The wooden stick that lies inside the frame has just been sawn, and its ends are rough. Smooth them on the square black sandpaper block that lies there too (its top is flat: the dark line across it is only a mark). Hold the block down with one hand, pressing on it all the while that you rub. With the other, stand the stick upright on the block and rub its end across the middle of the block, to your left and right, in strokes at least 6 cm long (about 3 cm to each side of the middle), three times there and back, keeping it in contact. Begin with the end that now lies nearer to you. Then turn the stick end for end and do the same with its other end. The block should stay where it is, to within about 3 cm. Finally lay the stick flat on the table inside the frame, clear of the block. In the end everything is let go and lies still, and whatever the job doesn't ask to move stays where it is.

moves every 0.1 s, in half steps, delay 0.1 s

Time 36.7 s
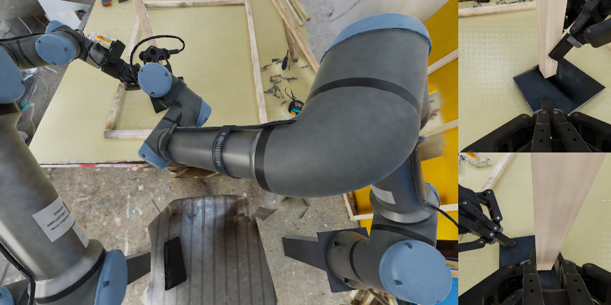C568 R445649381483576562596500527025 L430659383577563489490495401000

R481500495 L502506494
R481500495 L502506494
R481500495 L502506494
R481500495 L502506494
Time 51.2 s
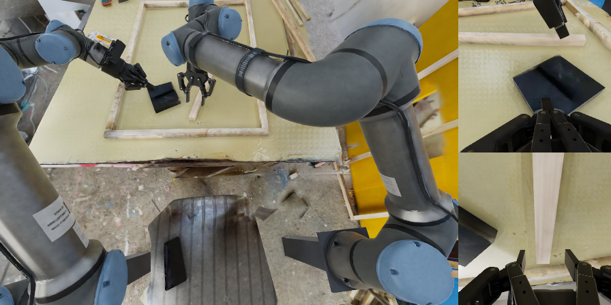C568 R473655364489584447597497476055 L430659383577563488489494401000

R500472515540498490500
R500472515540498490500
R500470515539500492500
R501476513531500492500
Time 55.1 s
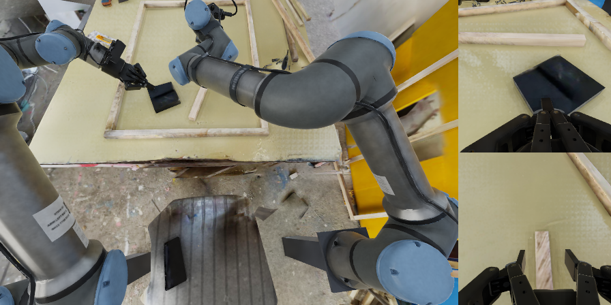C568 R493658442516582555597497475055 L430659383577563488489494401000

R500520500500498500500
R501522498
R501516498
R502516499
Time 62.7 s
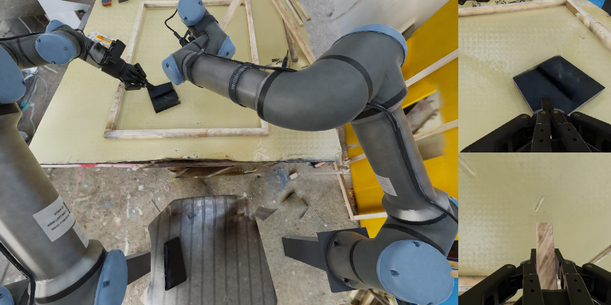C568 R486651436514581556428470562025 L430659383577563488489494401000

R398486401507442481490
R391484380510434478490
R393482366511428474490
R399482359513430473490
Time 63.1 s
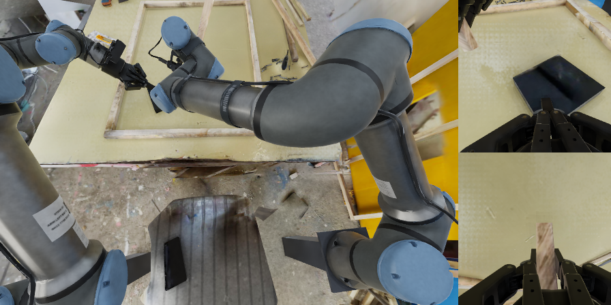C568 R468650417502578563407479530025 L430659383577563488489494401000

R413480361515432475490
R429480368514438477490
R446482384513448481490
R462484409510460484490
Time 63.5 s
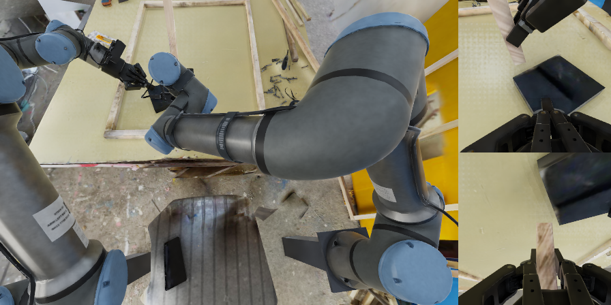C568 R453648392487573567401494487025 L430659383577563488489494401000

R477488444509476490490
R492490475503488495490
R498492493
R500492500
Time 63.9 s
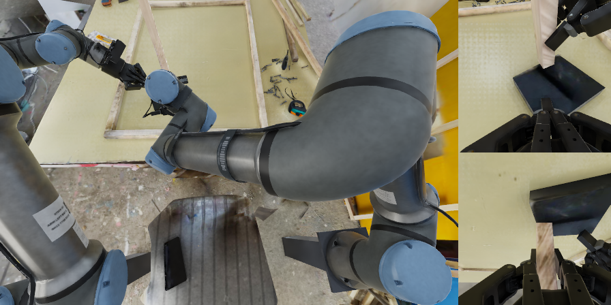C568 R449647382482571568404501473025 L430659383577563488489494401000

R501494502
R501494502
R501494502
R501494502
R500494500
R500496500
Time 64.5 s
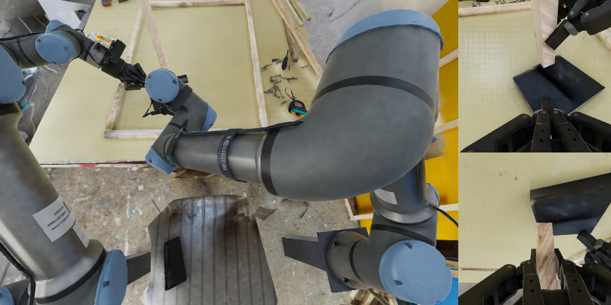C568 R449646382482572567404501472025 L430659383577563488489494401000

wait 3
R500502500 L501502498
R500506500
R500508500 L501504498
R500510500502500501490 L501504496
R501512498 L501506496
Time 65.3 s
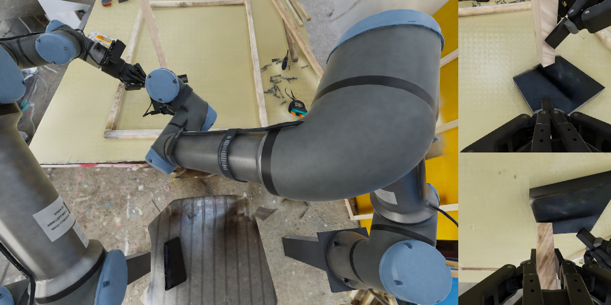C568 R449646382481571568404501472025 L430659383577563488489494401000

R501512498 L501506496
R501512498 L501506496
R501512498 L501506496
R501512498 L501506496
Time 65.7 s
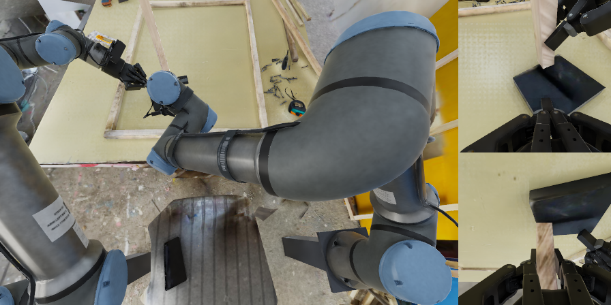C568 R449647382481571568404501472025 L430659383577563488489495401000

R501512498 L501506496
R500512500 L501506496
R500512500 L501506496
R501512498 L501506496
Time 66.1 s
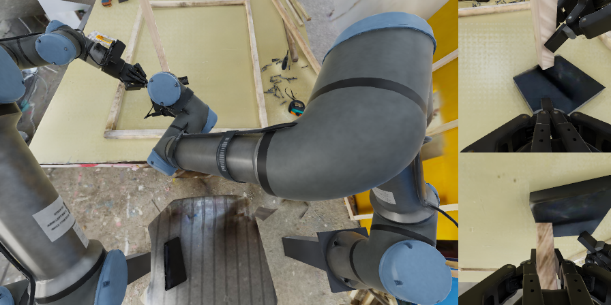C568 R449648382481571568404501472025 L430659383577563488489495401000

R499510498 L501506496
R499510498 L501506496
R498510499 L501506496
R500506500 L501506496
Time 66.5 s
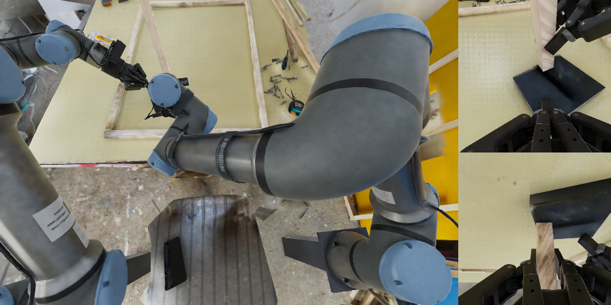C568 R449649382481571568404501472025 L430659383577563488489495401000

R500504500 L501506496
R500504500 L501506496
R500504500 L501506496
R500504500 L501506496
R500504500 L501506496
R500504500 L501506496
R500504500 L501506496
L501506496
L501506496
L501506496
L501506496
R501504498 L501506496
R501506498 L501506496
R501506498 L501506496
R501506498 L501506496
R501506498 L501506496
R501506498 L501506496
R501506498 L501506496
R501506498 L501506496
R501506498 L501506496
R501504498 L501506496
R501504498 L501506496
R501504498 L501506496
R501504498 L501506496
R501506498 L501506496
R501506498 L501506496
R495504497 L501506496
R489502493 L501506496
R484502492 L501506496
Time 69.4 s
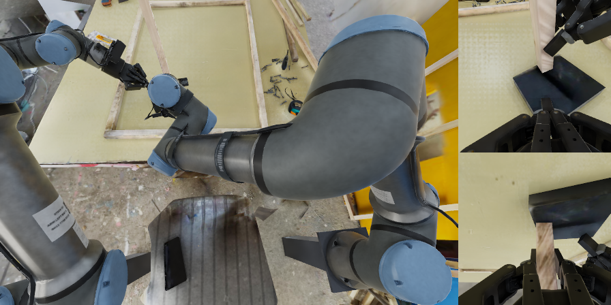C568 R448649383481570568404501473025 L430659383577563488489495401000

R482504491 L501506496
R481504493 L501506496
R479504492 L501506496
R480502491 L501506496
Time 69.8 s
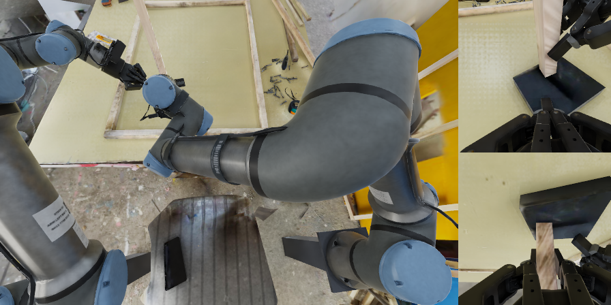C568 R445649382481570568404501473025 L430659383577563488489495401000

R480502491 L501506496
R482502491 L501506496
R481502493 L501506496
R481502493 L501506496
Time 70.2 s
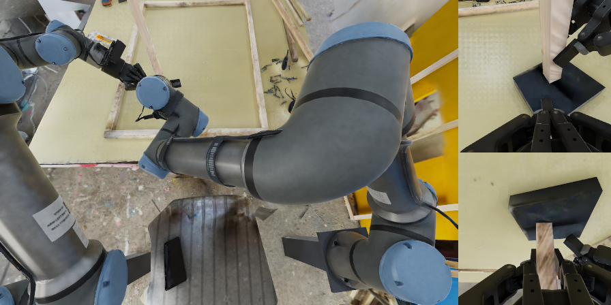C568 R442649381481571568404501473025 L430659383577563488489495401000

R479502492 L501506496
R479502492 L501506496
R479502492 L501506496
R481502493 L501506496
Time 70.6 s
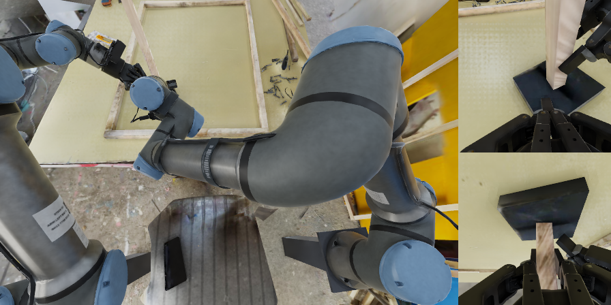C568 R439649380481571568404501473025 L430659383577563488489495401000

R482502491 L501506496
R482502491 L501506496
R479502492498500499490 L501506496
R479502492 L501506496
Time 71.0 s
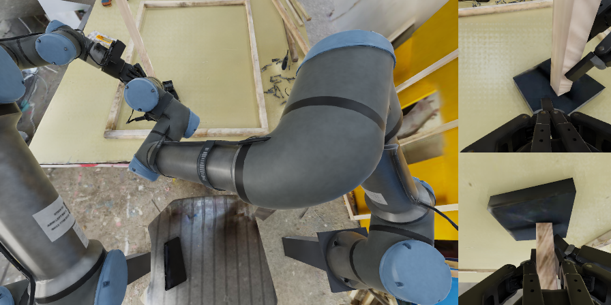C568 R436649379481571568404501473025 L430659383577563488489495401000

R481502493 L501506496
R482502491 L501506496
R481502493 L501506496
R481502493 L501506496
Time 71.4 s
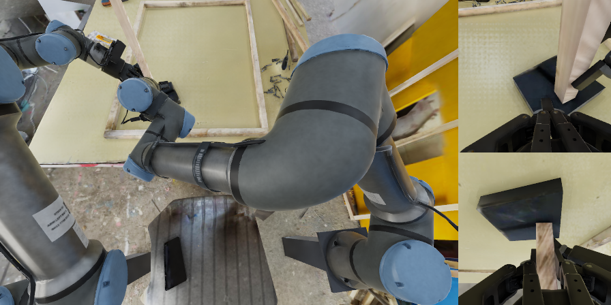C568 R432649378481571568404501473025 L430659383577563488489495401000

R483502493 L501506496
R495500497 L501506496
R504500499 L501506496
R514500502 L501506496
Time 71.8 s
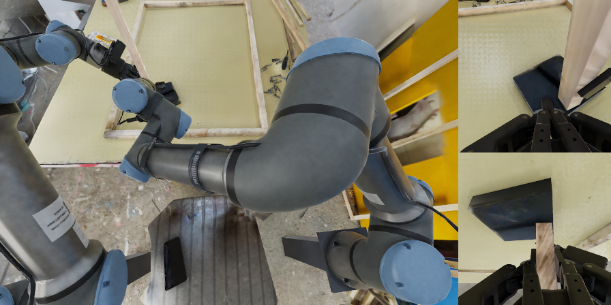C568 R430649377481571568404501473025 L430659383577563488489495401000

R520500503 L501506496
R521500506498500499490 L501506496
R521500506 L501506496
R521500506 L501506496
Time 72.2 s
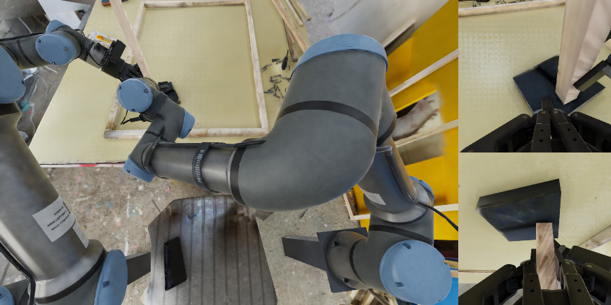C568 R433649378481571568404501472025 L430659383577563488489495401000

R521500506 L501506496
R521500506 L501506496
R521500506 L501506496
R521500506 L501506496
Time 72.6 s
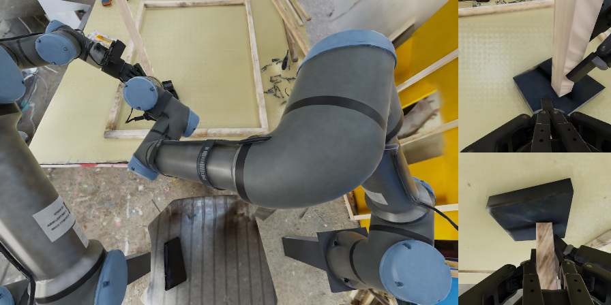C568 R436649379481571567404501472025 L430659383577563488489495401000

R521500506 L501506496
R521500506 L501506496
R521502506 L501506496
R521502506498500499490 L501506496
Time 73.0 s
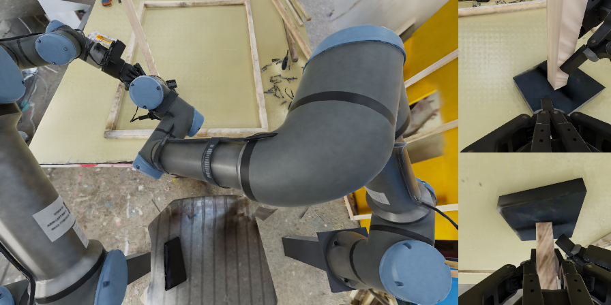C568 R439649380481571568404501472025 L430659383577563488489495401000

R523502506 L501506496
R524502504 L501506496
R522502504 L501506496
R521502506 L501506496
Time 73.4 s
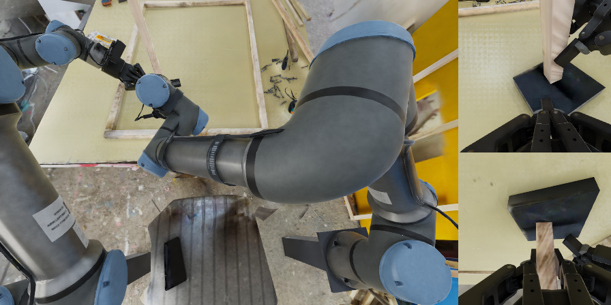C568 R443649380481572567404500472025 L430659383577563488489495401000

R521502506 L501506496
R523502506 L501506496
R522502504 L501506496
R521502506 L501506496
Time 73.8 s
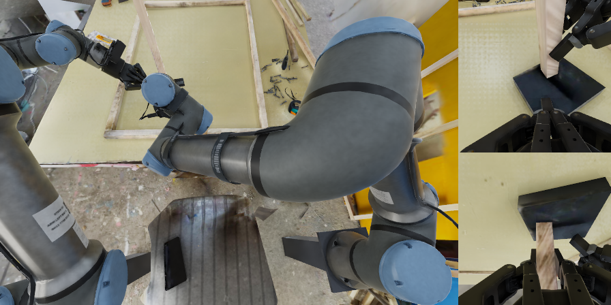C568 R446649381481572567404500472025 L430659383577563488489495401000

R519502505498500499490 L501506496
R508504502 L501506496
R497506497 L501506496
R489504495 L501506496
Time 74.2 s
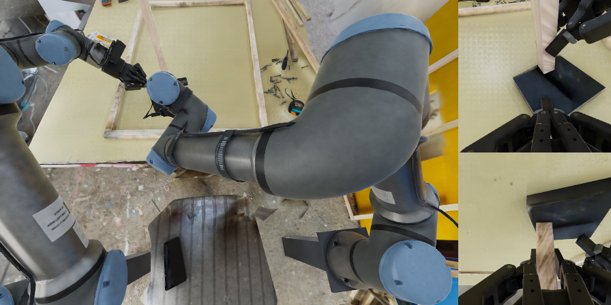C568 R448649382481572567404500472025 L430659383577563488489495401000

R484504492 L501506496
R482504491498500499490 L501506496
R480504491 L501506496
R479504492 L501506496
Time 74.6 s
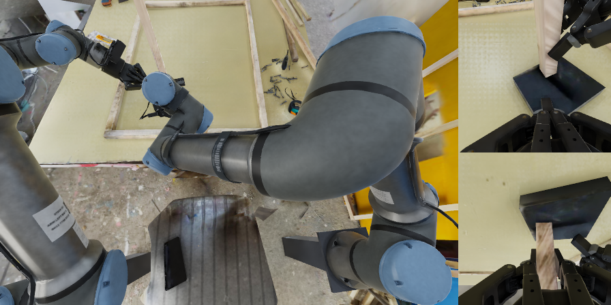C568 R445649382481572567404500473025 L430659383577563488489495401000

R479504492 L501506496
R481504493 L501506496
R482504491 L501506496
R480504491499500498490 L501506496
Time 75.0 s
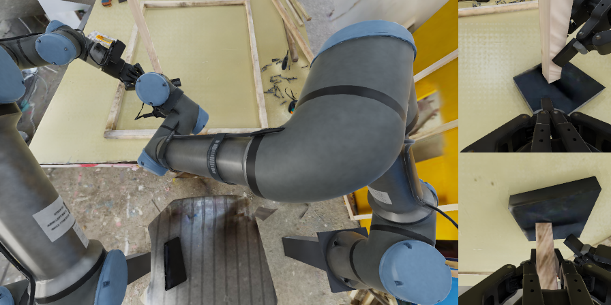C568 R442649381481572567404500473025 L430659383577563488489495401000

R480504491 L501506496
R480504491 L501506496
R482504491 L501506496
R482504491 L501506496
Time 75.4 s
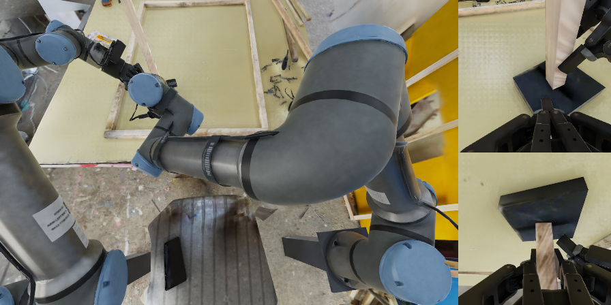C568 R439649380482573566404501473025 L430659383577563488489495401000

R482504491 L501506496
R487504493 L501506496
R487504494 L501506496
R489504495 L501506496
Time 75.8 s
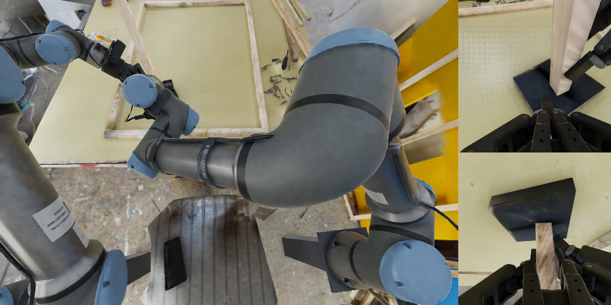C568 R436649379482573566404501473025 L430659383577563488489495401000

R487504494 L501506496
R489504493 L501506496
R487504493 L501506496
R489504493498500499490 L501506496
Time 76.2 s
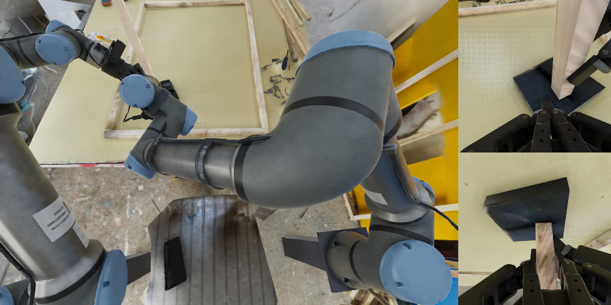C568 R434649379482573566404501473025 L430659383577563488489495401000

R489504493 L501506496
R493504494 L501506496
R493504494 L501506496
R495504495 L501506496
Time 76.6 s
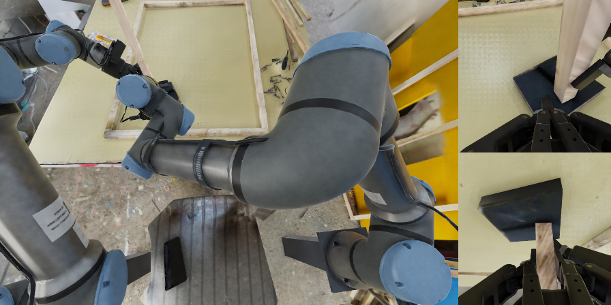C568 R433649378482573566404501473025 L430659383577563488489495401000

R493504496 L501506496
R493504496 L501506496
R493504496 L501506496
R493504494 L501506496
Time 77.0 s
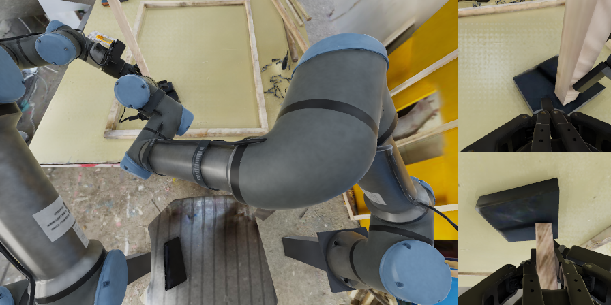C568 R432649378482573566404501473025 L430659383577563488489495401000

R493504494 L501506496
R493504494 L501506496
R493504494 L501506496
R493504494 L501506496
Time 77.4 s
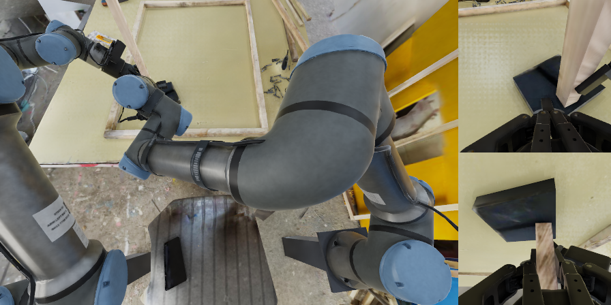C568 R431649378482573566404501473025 L430659383577563488489495401000

R493504496 L501506496
R493504496 L501506496
R495504497 L501506496
R497504495 L501506496
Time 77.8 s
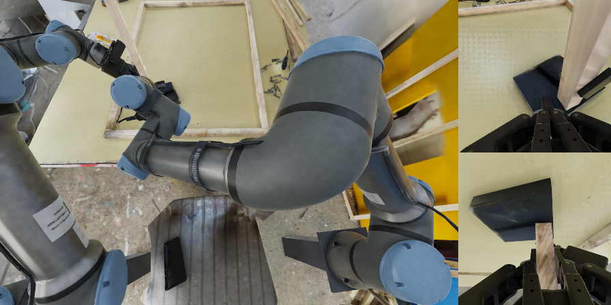C568 R430649377482573566404501473025 L430659383577563488489495401000

R499504496 L501506496
R499504496 L501506496
R499504496 L501506496
R499504496 L501506496
R499504496 L501506496
R499504496 L501506496
R499504496 L501506496
R499504498 L501506496
R499504498 L501506496
R501504498 L501506496
R501504496 L501506496
R501504496 L501506496
R505500497 L501506496
R510498501 L501506496
R516498502 L501506496
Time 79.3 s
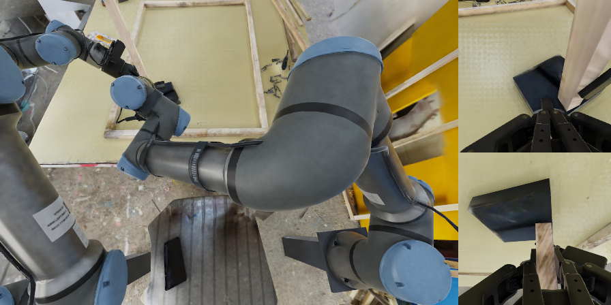C568 R430649377482573566404501473025 L430659383577563488489495401000

R519500505 L501506496
R521500506 L501506496
R521500506 L501506496
R521500506 L501506496
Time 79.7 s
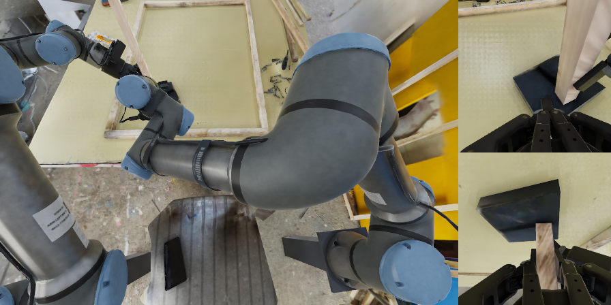C568 R433649378482573566404501473025 L430659383577563488489495401000

R521498506 L501506496
R521498506 L501506496
R521498506 L501506496
R519498505 L501506496
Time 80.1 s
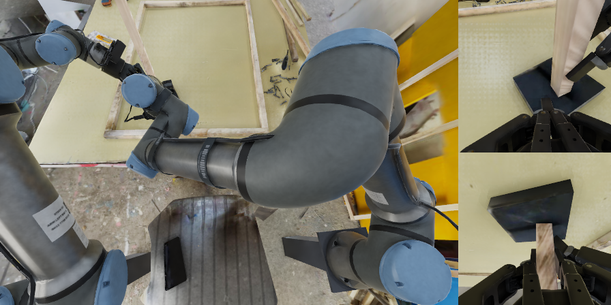C568 R436649379482573566404501473025 L430659383577563488489495401000

R519498505 L501506496
R521498506 L501506496
R521500506 L501506496
R521500506 L501506496
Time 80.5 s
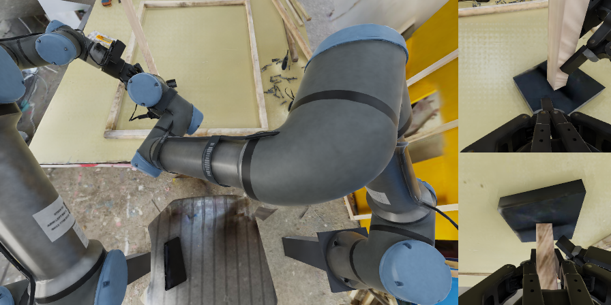C568 R439649379482573566404501473025 L430659383577563488489495401000

R519500505 L501506496
R521498506 L501506496
R521498506 L501506496
R521498506498500499490 L501506496
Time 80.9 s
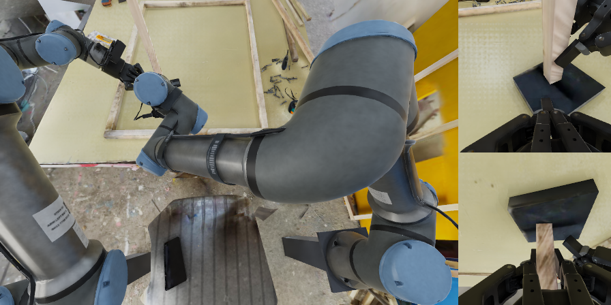C568 R443649380482573566404501473025 L430659383577563488489495401000

R521498506 L501506496
R521500506 L501506496
R521498506 L501506496
R519500505 L501506496
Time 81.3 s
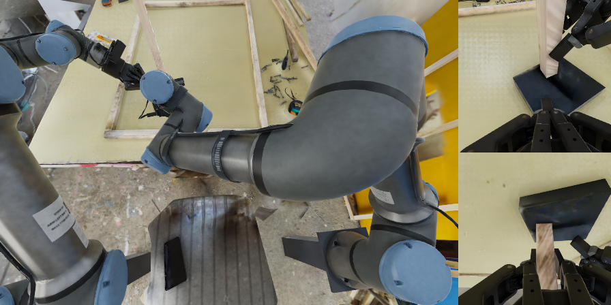C568 R446649381482573565404501473025 L430659383577563488489495401000

R517500505 L501506496
R506500502 L501506496
R496502499 L501506496
R488502497 L501506496
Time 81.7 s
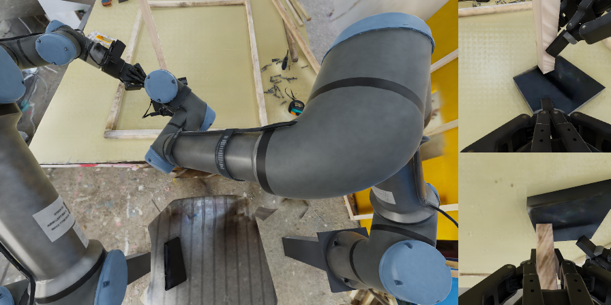C568 R448649382482573565404501473025 L430659383577563488489495401000

R483502495 L501506496
R481502493 L501506496
R480502491498500499490 L501506496
R480502491 L501506496
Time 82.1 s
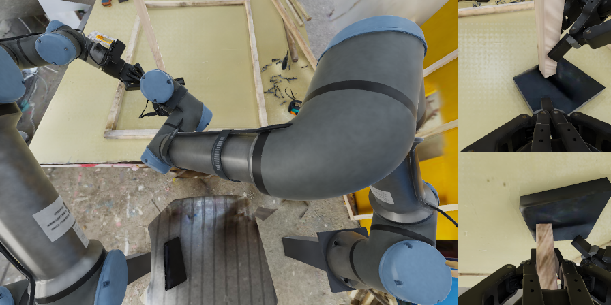C568 R445649381482573565404501473025 L430659383577563488489495401000

R479502492 L501506496
R481502493 L501506496
R481502493 L501506496
R482502491 L501506496
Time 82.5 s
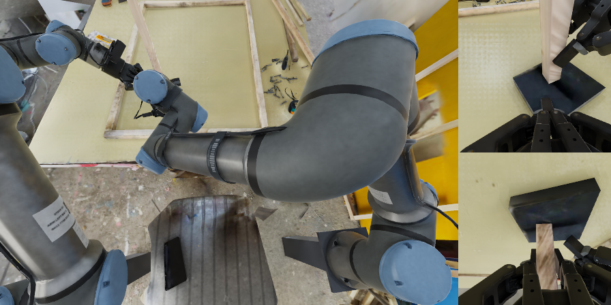C568 R442649381482574565404501473025 L430659383577563488489495401000

R479502492 L501506496
R479502492 L501506496
R479502492 L501506496
R481502493 L501506496
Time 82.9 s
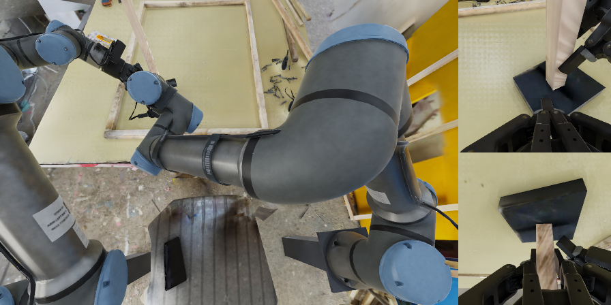C568 R439649380482574565404501473025 L430659383577563488489495401000

R482502491498500499490 L501506496
R481502493 L501506496
R480502491 L501506496
R479502492 L501506496
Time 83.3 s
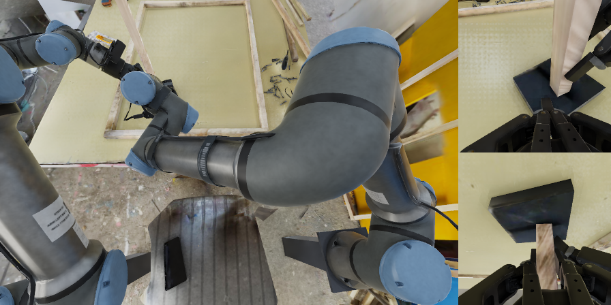C568 R436649379483574565404501473025 L430659383577563488489495401000

R482502491 L501506496
R481502493 L501506496
R481502493 L501506496
R481502493 L501506496
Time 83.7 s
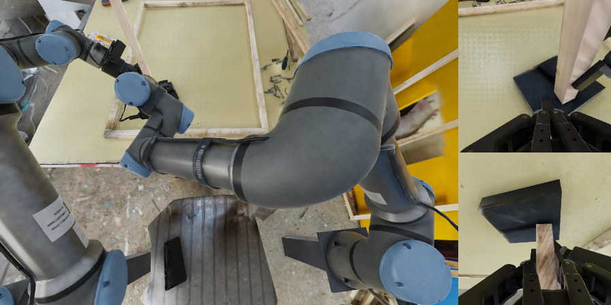C568 R432649378483574565404501473025 L430659383577563488489495401000

R483502493 L501506496
R495500497498500499490 L501506496
R504498499 L501506496
R514498502 L501506496
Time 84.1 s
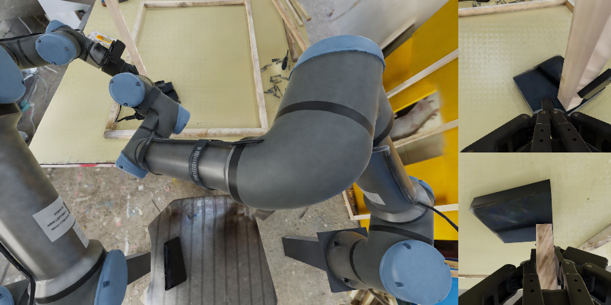C568 R430649377483575564404501473025 L430659383577563488489495401000

R520498503 L501506496
R521498506 L501506496
R521498506 L501506496
R519498505 L501506496
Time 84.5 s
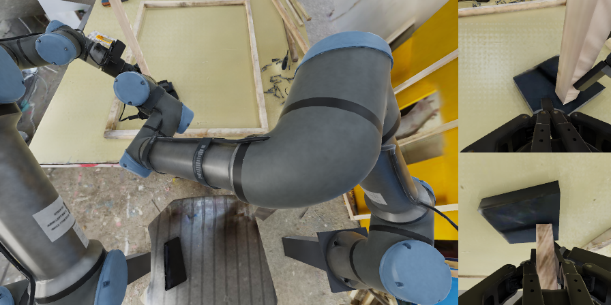C568 R433649378483575564404501473025 L430659383577563488489495401000

R521498506 L501506496
R521498506 L501506496
R521498508 L501506496
R519498505498500499490 L499506496
